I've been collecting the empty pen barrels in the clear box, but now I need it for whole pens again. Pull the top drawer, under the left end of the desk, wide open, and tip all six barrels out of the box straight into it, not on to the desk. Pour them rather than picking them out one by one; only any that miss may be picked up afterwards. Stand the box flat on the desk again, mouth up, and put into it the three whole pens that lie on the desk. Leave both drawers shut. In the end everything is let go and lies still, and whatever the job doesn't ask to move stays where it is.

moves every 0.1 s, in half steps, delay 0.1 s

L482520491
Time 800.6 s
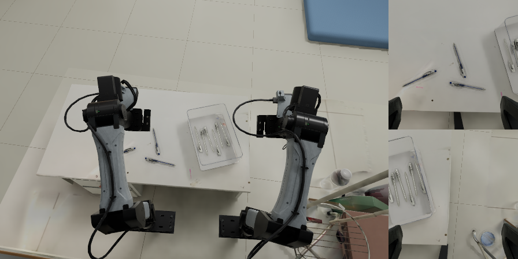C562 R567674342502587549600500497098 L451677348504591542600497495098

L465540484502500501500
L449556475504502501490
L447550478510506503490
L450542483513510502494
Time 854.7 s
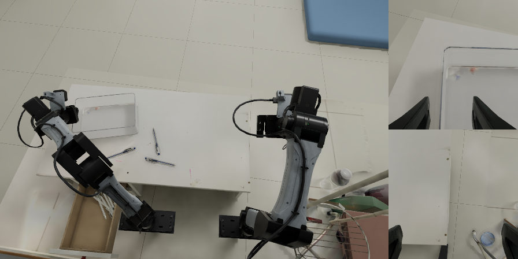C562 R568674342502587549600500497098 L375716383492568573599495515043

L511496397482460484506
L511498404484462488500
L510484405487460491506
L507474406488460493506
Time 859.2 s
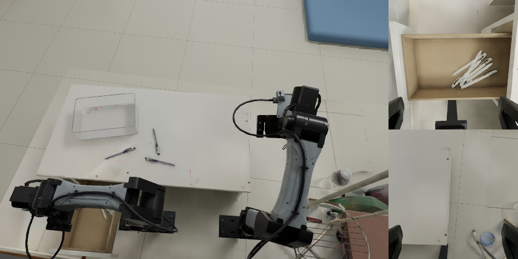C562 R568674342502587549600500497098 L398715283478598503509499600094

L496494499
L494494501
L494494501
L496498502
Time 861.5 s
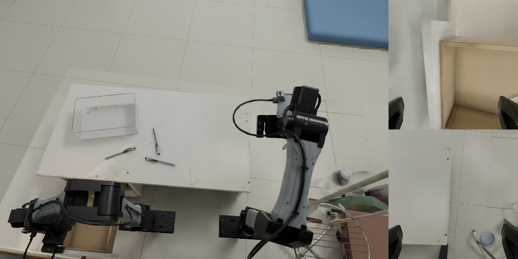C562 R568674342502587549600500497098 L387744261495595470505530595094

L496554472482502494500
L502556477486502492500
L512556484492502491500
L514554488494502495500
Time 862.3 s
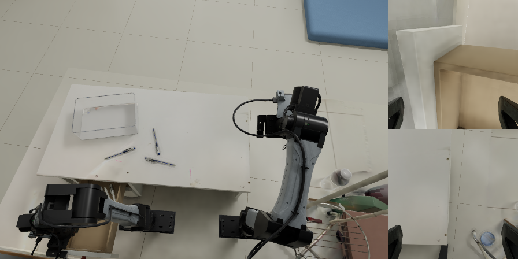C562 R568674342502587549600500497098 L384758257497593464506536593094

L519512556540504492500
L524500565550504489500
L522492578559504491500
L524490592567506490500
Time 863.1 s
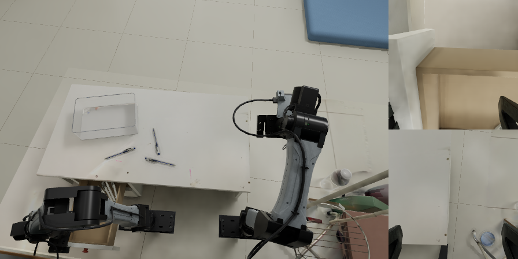C562 R568674342502587549600500497098 L384757268498600500505500600095

L528480607574508490500
L528478610577508490500
L528476610577508490500
L528474610577508490500
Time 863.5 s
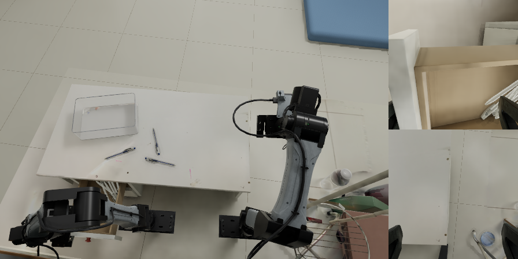C562 R568674342502587549600500497098 L385755278499597526506474596095

L528474610578508488500
L528476620570506489500
L529476630564506490500
L529478626554504490500
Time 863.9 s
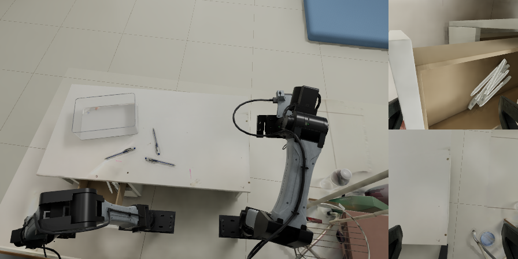C562 R568674342502587549600500497098 L386753288502587549507451587095

L527482632549504491500
L527484632539500491500
L526486631533500492500
L524486602528498493500
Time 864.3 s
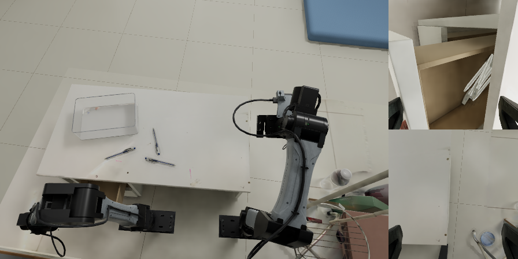C562 R568674342502587549600500497098 L388752304504580560508440580095

L522486595525498493500
L522486595520496493500
L523486594518498493500
L525486588518500493500
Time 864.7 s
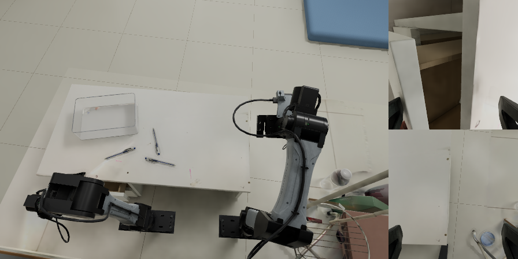C562 R568674342502587549600500497098 L389752316504577563507436577095

L523488577518500493500
L523488564516498492500
L523488559515500493500
L524488552514502495500
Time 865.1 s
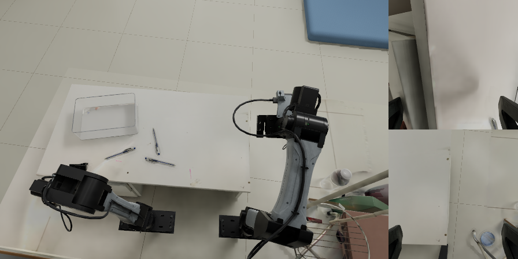C562 R568674342502587549600500497098 L389751326504576565506435576095

L521488545514502495500
L522488538512504494500
L523488537514506495500
L518484506517508497495
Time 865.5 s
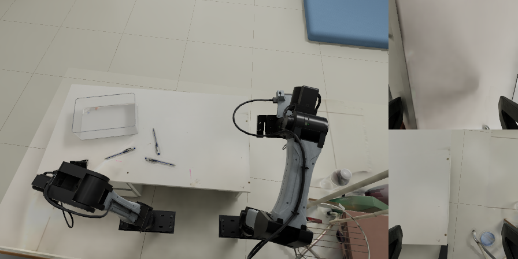C562 R568674342502587549600500497098 L389752328503576565503435576095

L514480478520508497495
L513478475520510497500
L510478455517508497485
L507478446516510499485
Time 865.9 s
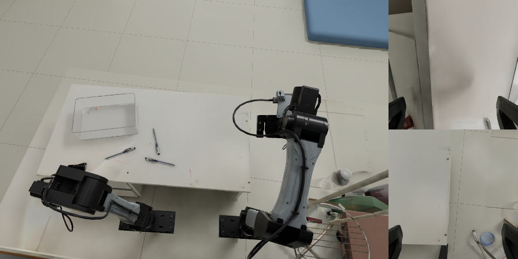C562 R568674342502587549600500497098 L389750324503574568502432574087

L504478431516510499492
L509482447514512498500
L519512457512514497460
L526542462512514494460
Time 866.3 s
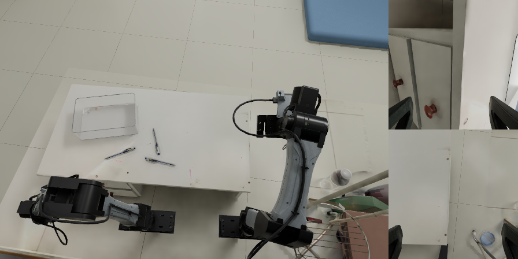C562 R568674342502587549600500497098 L384747313500571570503430571076

L525558459512512491470
L517570470512508494463
L513574489510508500468
L514582505510508503490
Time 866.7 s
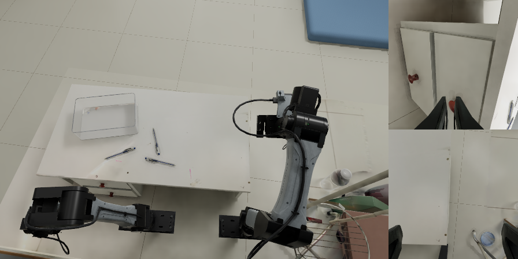C562 R568674342502587549600500497098 L386757305505570571502429570005

L511562508510508503500
L513566512509506502500
L513572517509504502500
L513586519509502502500
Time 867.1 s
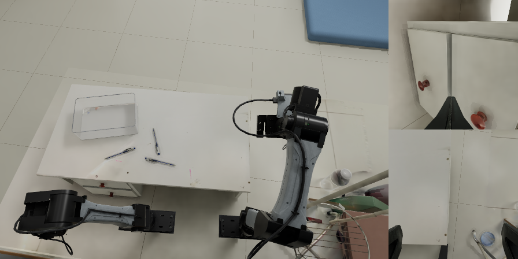C562 R568674342502587549600500497098 L385768305506570571505428570000

L515568521508502499500
L515566526508502499500
L512566534510502500500
L514574538508502499500
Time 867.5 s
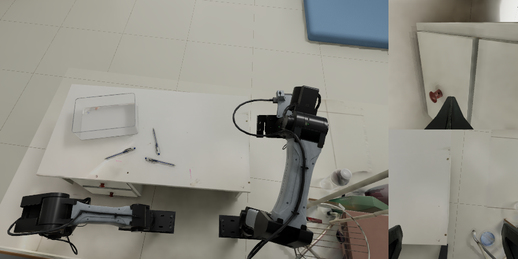C562 R568674342502587549600500497098 L385780305505570571505429570000

L515556531510502497500
L510526540508500499500
L507506548510500500500
L514500555508500499500
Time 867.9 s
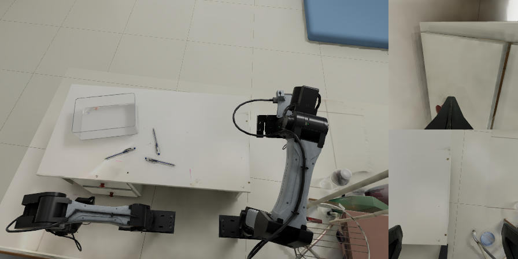C562 R568674342502587549600500497098 L385788309505570571506429570000

L525498551509500494500
L528498540509500492500
L524496532509500494500
L522496531509500494500
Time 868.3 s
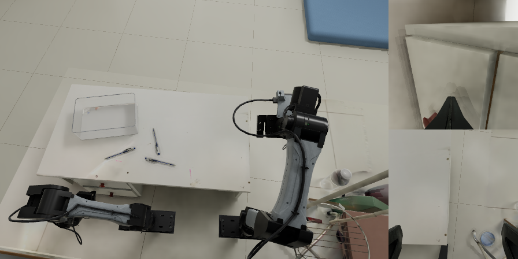C562 R568674342502587549600500497098 L386789315505570571507428569000

L523496529508500493500
L526496532508502493500
L528496530508502493500
L527496525508502493500
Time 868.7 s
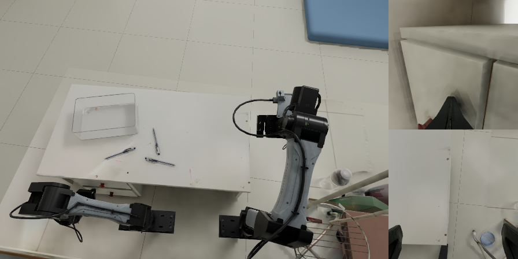C562 R568674342502587549600500497098 L385789318504570572506428569000

L526496522509504494500
L526496519508504496500
L527496517508504496500
L527496517508504496500
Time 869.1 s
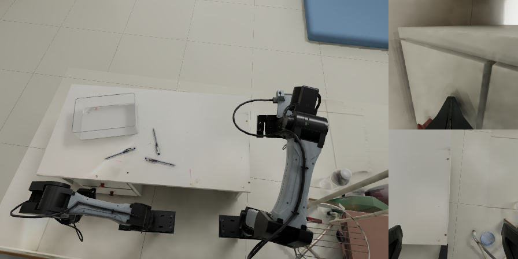C562 R568674342502587549600500497098 L385789318504570572505428570000

L527494517508504496500
L525494516508504493500
L522494514508504493500
L519494511508504493500
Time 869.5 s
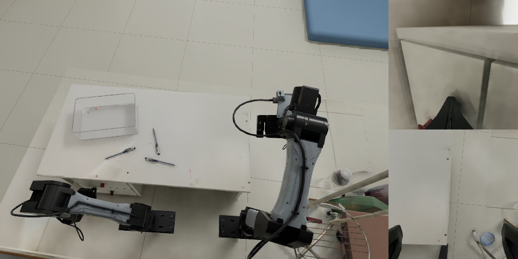C562 R568674342502587549600500497098 L386789319503569572506428569000

L519494511508504493500
L517486483508504493500
L514476453506504495500
L513478452506502495500
L502446437490500500514
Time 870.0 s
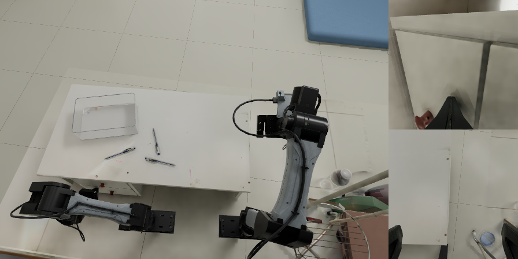C562 R568674342502587549600500497098 L389788317507567574504425566000

L496414428477502508508
L501378434463502510514
L512370439450500508507
L529376447443500500516
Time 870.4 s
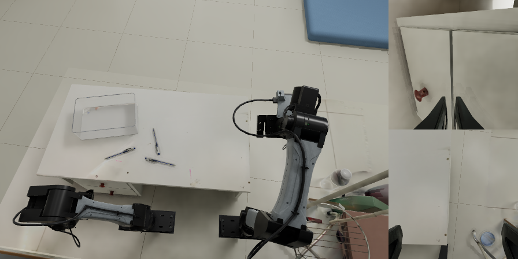C562 R568674342502587549600500497098 L388771311504570571508429570014

L539384450439496495511
L548390456435492490515
L550390455434488489510
L555404483432478487510
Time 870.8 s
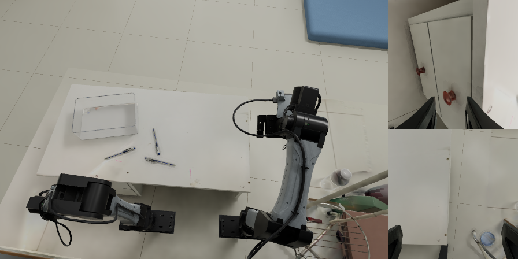C562 R568674342502587549600500497098 L393749310502584554512446583033

L554418507433468490506
L554454525441460489500
L539478524450454493500
L522492524457450498500
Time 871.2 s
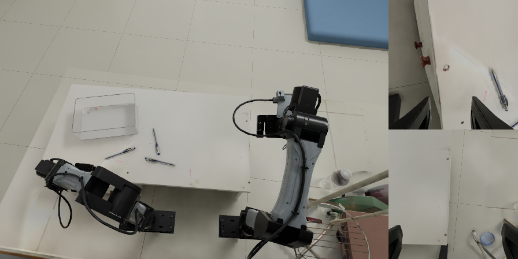C562 R568674342502587549600500497098 L405736320506594533508466594041

L497492508466456505500
L490488520470458510500
L490490530470458510500
L498492546468458509500
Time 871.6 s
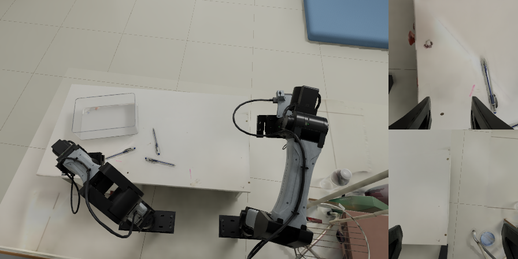C562 R568674342502587549600500497098 L412735327507597523494478597041

L490494530473464510500
L488504526475460511500
L491512526475460511500
L494518532473462513500
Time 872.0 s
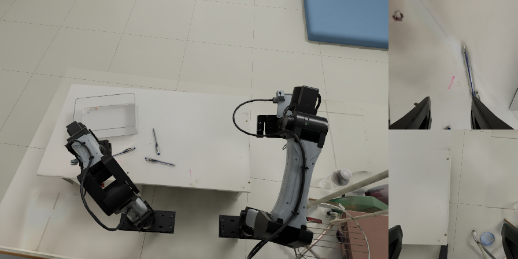C562 R568674342502587549600500497098 L418736337507599515483487598041

L492514531478466513500
L480516517481468516500
L474516508484472515500
L469520502485478517500
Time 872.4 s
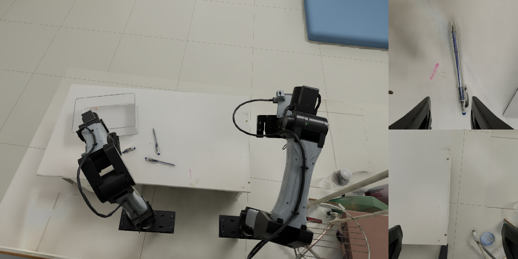C562 R568674342502587549600500497098 L423739344508599508473495596041

L466516502490482517500
L466512505491486518500
L465512504491486518500
L466514502491488518500
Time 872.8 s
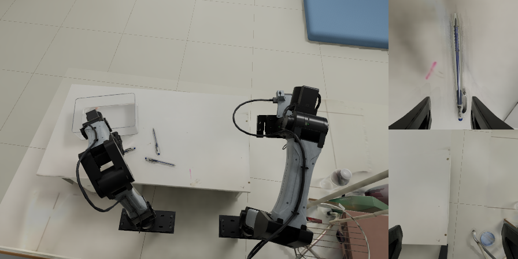C562 R568674342502587549600500497098 L425742345509599505467498594041

L464514501491488518500
L464512501491488518500
L462508497493490517500
L460506493493492517500
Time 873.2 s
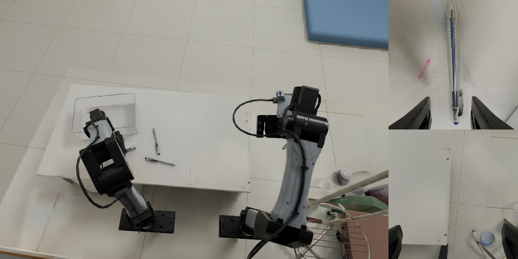C562 R568674342502587549600500497098 L426744347508600505465498594041

L459502492493494517500
L460502490493494517500
L461502489491494516500
L459502488491494516500
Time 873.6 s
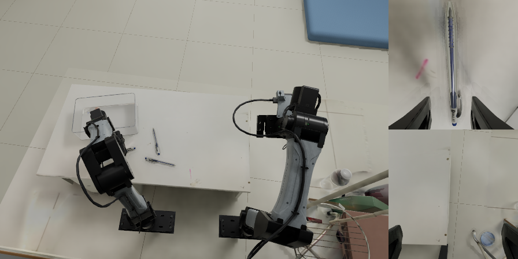C562 R568674342502587549600500497098 L426744347508600505464498593041

L464500491491496516500
L470496493495496514500
L478496493496496509500
L488498493496498505500
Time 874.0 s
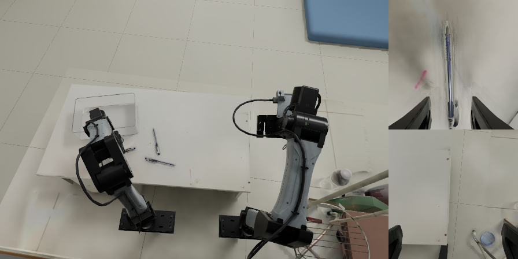C562 R568674342502587549600500497098 L422745347502600502463499593041

L494498495
hold
L502500497
L504500498
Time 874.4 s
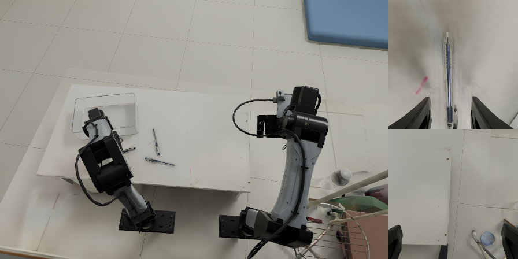C562 R568674342502587549600500497098 L421744346500600501462499593041

hold
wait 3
L503510502
L505520504
L505524504501500498493
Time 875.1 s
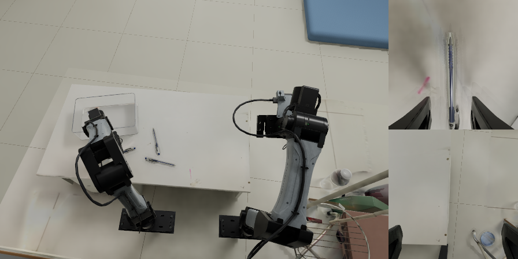C562 R568674342502587549600500497098 L421745346500600501462499593041

L506526502501500498493
L507524498501500498488
L508520496501500498492
L508516496500500500469
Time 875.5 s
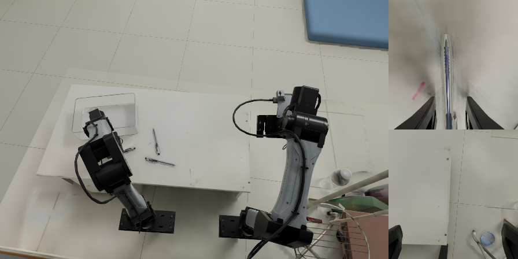C562 R568674342502587549600500497098 L421747347500600501462499593029

L507514498500500500473
L507512498500500500491
L508512496498500499494
L509512494498500499494
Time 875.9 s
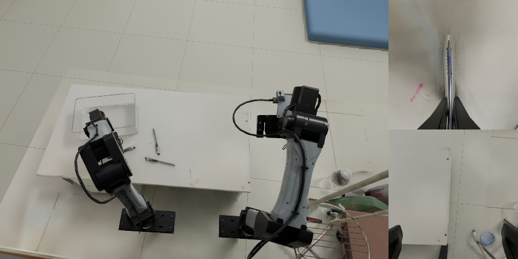C562 R568674342502587549600500497098 L421747347500600502462498593007

L509510494498500499494
L505484506498506499494
L501458518498512499494
L498418536498522499494
L493382554500530500494
